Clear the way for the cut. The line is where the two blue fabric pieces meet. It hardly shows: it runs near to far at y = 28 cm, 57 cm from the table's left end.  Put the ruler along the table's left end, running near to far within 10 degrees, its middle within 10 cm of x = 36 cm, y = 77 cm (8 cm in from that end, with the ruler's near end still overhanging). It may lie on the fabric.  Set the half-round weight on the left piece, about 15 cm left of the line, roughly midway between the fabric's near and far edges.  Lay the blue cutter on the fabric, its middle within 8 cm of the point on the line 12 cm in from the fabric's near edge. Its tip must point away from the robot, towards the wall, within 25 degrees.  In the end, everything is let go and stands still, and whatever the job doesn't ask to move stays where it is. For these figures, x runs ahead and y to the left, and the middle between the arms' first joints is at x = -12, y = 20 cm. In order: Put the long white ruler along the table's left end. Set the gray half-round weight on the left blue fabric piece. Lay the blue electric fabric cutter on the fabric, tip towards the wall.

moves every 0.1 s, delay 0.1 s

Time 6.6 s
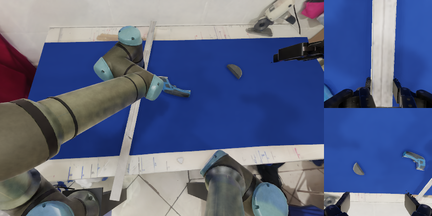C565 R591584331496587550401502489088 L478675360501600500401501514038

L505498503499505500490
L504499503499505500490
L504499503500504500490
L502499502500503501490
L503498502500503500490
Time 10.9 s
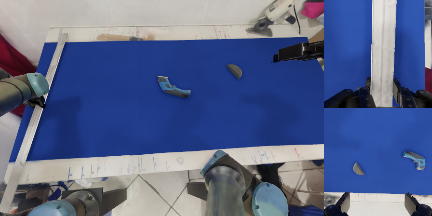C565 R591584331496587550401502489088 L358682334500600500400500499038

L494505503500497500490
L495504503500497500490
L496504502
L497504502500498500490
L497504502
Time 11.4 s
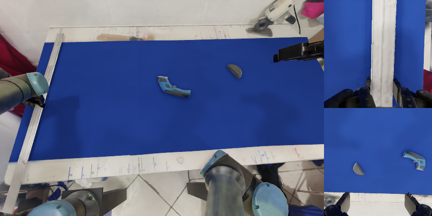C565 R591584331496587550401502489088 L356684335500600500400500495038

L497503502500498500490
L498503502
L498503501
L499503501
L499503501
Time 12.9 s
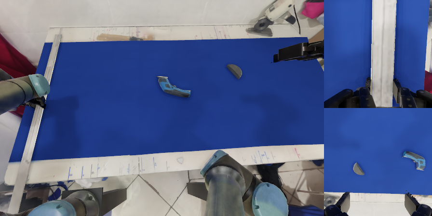C565 R591584331496587550401502489088 L355687336500600501400500493038

L500502500
hold
hold
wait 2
L500500499500499500540
L500500499500499500540
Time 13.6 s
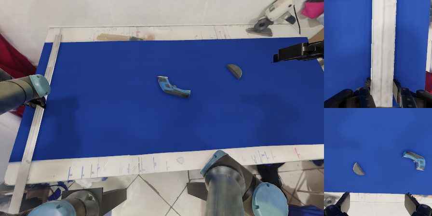C565 R591584331496587550401502489088 L355688336500600501400500492038

L500500499500500500540
L500499500500500500540
L500495500500500500529
L500492500500500500516
L499479501
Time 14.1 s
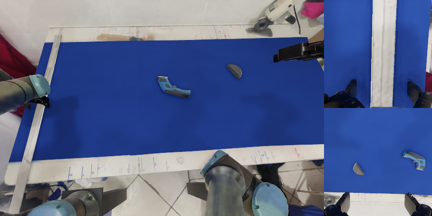C565 R591584331496587550401502489088 L355687336500600500400500492086

L500470501
L500461501
L500461501
L500460501
L500461501
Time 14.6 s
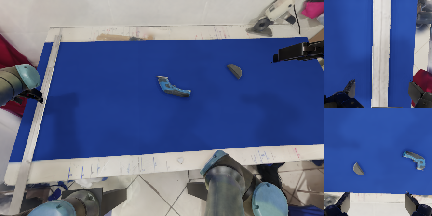C565 R591584331496587550401502489088 L355673336500600500400500492088

L500461501
L500461501
L500475501
L500489501
hold
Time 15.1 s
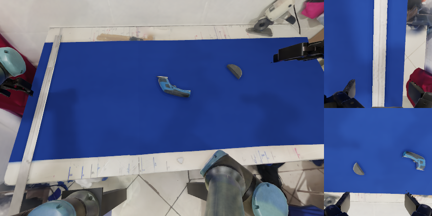C565 R591584331496587550401502489088 L355658336500600501400500492088

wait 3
R502501502
R507504509498499500500
R515508519496497499500
R523514530494495498500
R529521540493494498500
R532531548491493498500
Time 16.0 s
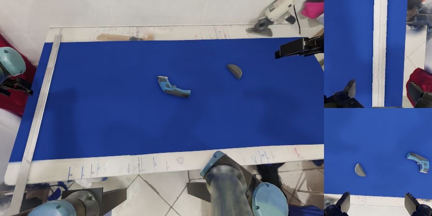C565 R597588339495589545401502485088 L355658336500600501400500492088

R534541556490492498500
R533551561489491497500
R531562565488490497500
R527572566488489496500
R523582565488489496500
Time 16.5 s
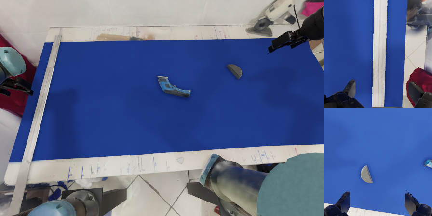C565 R612610366494596528404503471088 L355658336500600501400500492088

R517589561488489496500
R511593555488489496500
R505593548489489496500
R501590540490490497500
R498582532491492497500
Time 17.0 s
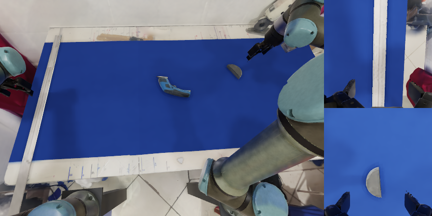C565 R618651392497600509411502455088 L355658336500600501400500492088

R497570524493493498500
R496553516495494498500
R497533509497496499500
R498515504
R500504501
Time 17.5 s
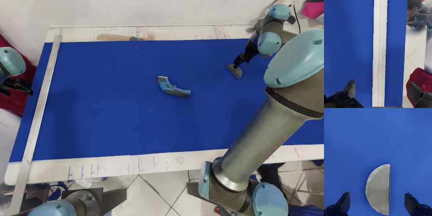C565 R616677400500600500416500446088 L355658336500600501400500492088

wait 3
R500504500
R500508499500501500500
R499512498
R499512498
R499512499
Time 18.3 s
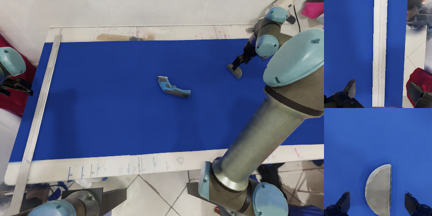C565 R616680400500600500415500447088 L355658336500600501400500492088

R500512499
R500512499500501500489
R500511499500501500489
R500511500500501500490
R500511500
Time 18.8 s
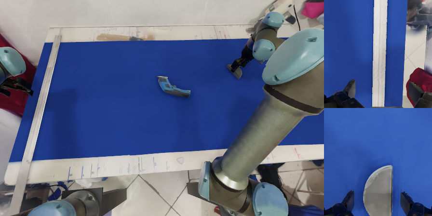C565 R616685400500600500415500448076 L355658336500600501400500492088

R500509499
R500506499
R500504499500500500460
R500502500500500500460
R500501500500500500460
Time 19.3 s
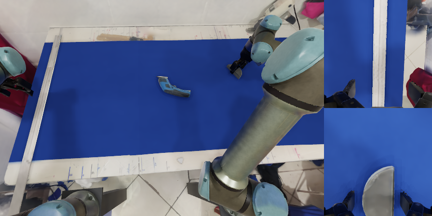C565 R616687400500600500415500448067 L355658336500600501400500492088

R500501500500500500460
R500501500499500500460
R500501500500500500460
R500501500500500500460
hold
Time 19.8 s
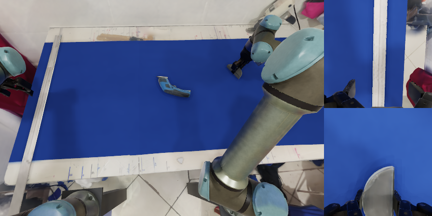C565 R616687400500600500415500448050 L355658336500600501400500492088

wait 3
R499496499
R499491499
R498475499
R498460501
R491449500
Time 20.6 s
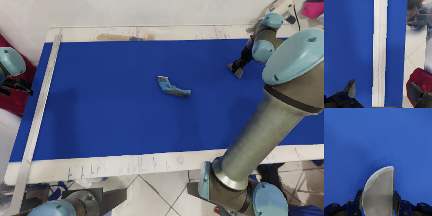C565 R616683399500600500415500448050 L355658336500600501400500492088

R486448498
R476451496
R472455496
R464455494
R462451494
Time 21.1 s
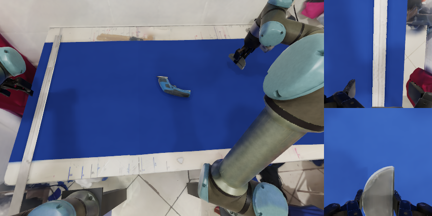C565 R607662398500600500415500448050 L355658336500600501400500492088

R459449493
R458450493
R473468495
R489485498
R501498500
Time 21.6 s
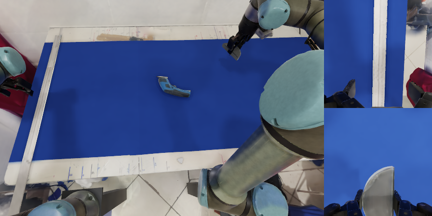C565 R591643395500600500415500448050 L355658336500600501400500492088

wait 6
R493501503500499500490
R473506509500496500490
R442513517500491500490
R410522521499486500490
R382528520499482500490
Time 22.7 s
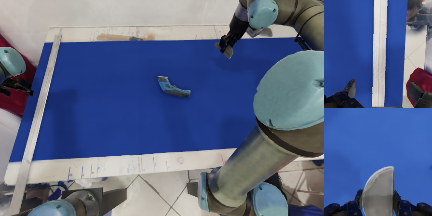C565 R578645399500600500419500442050 L355658336500600501400500492088

R359534513499480500490
R342539500500478500490
R396527496500486500490
R390529484500485500490
R374534471500483500490
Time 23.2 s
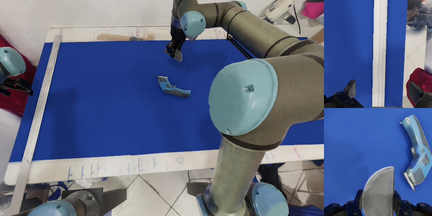C565 R521659402500600500439500421050 L355658336500600501400500492088

R387531471499485500490
R397531463499486500490
R391533451500485500490
R403530454500486500490
R420526454500489500490
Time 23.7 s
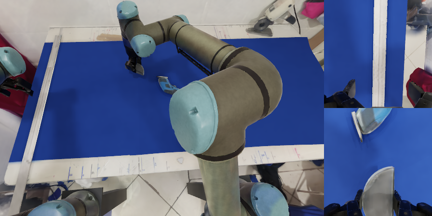C565 R468673384500600500461500408050 L355658336500600501400500492088

R427525452500489500490
R415530441499488500490
R450520461499492500490
R478510483499497500490
R495504494
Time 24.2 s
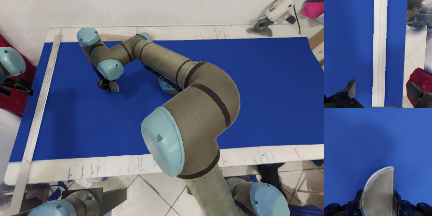C565 R438683365500600500475500403050 L355658336500600501400500492088

R500502499
R500502499
R500502499
R500502499
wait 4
R500502499
R500503499
R500504499
R500504500
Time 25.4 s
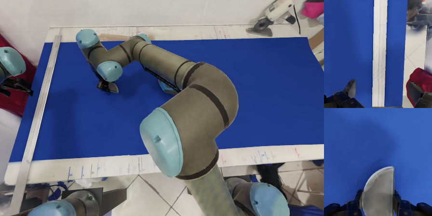C565 R438684364500600499475499403050 L355658336500600501400500492088

R500504500
R500504500
R500503500
R500503499
R500503499
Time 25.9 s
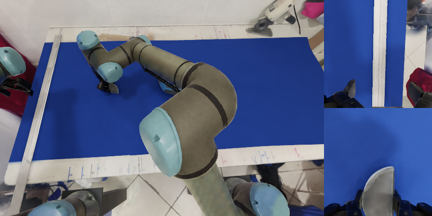C565 R438685364500600499475499403049 L355658336500600501400500492088

R500504499
R500504500
R500503500
R500503500
R500503500
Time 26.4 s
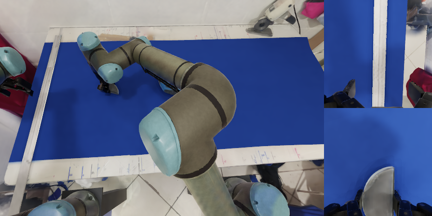C565 R438687364500600499475499403049 L355658336500600501400500492088

R500503500
R500502499
hold
hold
hold
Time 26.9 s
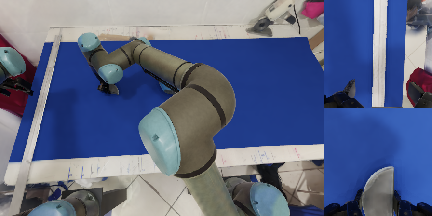C565 R438687364500600499475499403049 L355658336500600501400500492088

hold
R500500500501500500538
R500499500501500500538
R500499500501500499538
R500498500500500500530
R500495500500500500518
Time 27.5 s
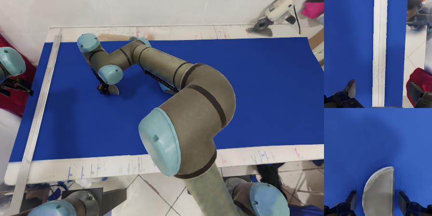C565 R438687364500600500475500403075 L355658336500600501400500492088

R501494500500500500506
R501480501
R500469501
R504458501
R509457501
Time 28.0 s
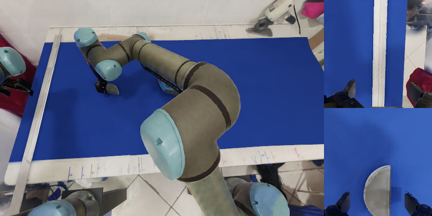C565 R438680364500600500475500403087 L355658336500600501400500492088

R516455501
R520455502
R514471501
R506488501
hold
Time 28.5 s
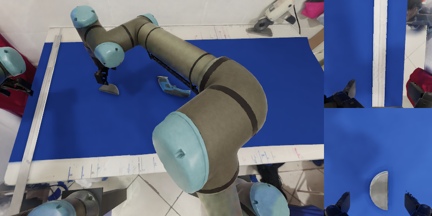C565 R444662364500600500475500403087 L355658336500600501400500492088

hold
R507501502
R526503508
R554505516
R580507520
R599510517
R610512509
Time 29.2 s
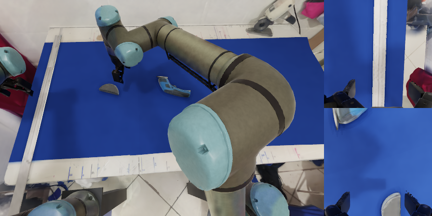C565 R465665369500600500475500403087 L355658336500600501400500492088

R614514499
R610515488
R600516480
R583515475
R563512477
